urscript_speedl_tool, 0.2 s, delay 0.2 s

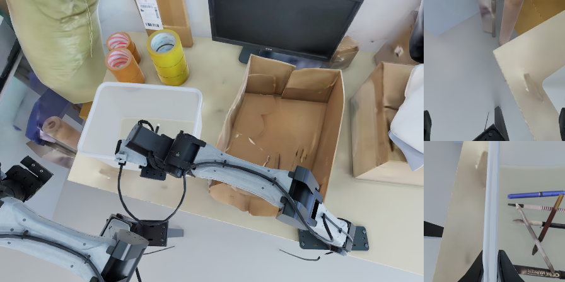R -239 674 192, -61 78 13, 12 -7 99, 10. L -485 560 106, -40 86 32, 62 0 78, 98. Camera 852, -7 93 35, 100 7 0

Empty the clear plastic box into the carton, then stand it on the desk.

speedl(in_tool([-0.041, -0.008, 0.032, 0.01, -0.13, 0.04]), a=5) # right
rq_move(255) # right
speedl(in_tool([0.000, 0.000, 0.000, 0.00, 0.00, 0.00]), a=5) # left
rq_move(0) # left
